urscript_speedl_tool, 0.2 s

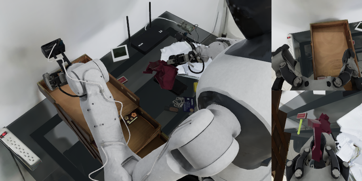R 162 1032 1013, -83 51 22, 50 53 68, 16. L -257 780 710, -50 60 62, 78 1 62, 120. Camera 1137, 0 78 63, 100 0 0

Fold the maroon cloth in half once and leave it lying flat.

speedl(in_tool([0.003, 0.038, -0.010, 0.00, 0.00, 0.00]), a=5) # right
rq_move(229) # right
speedl(in_tool([0.000, 0.000, 0.000, 0.00, 0.00, 0.00]), a=5) # left
rq_move(0) # left
